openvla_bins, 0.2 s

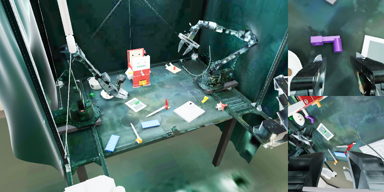R 251 -294 1414, -53 80 28, 85 51 16, 33. L -147 -7 1441, 31 16 94, 87 35 -35, 39. Camera 936, 0 -78 -62

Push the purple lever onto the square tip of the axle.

128 128 128 128 128 128 152 128 128 131 128 129 127 174
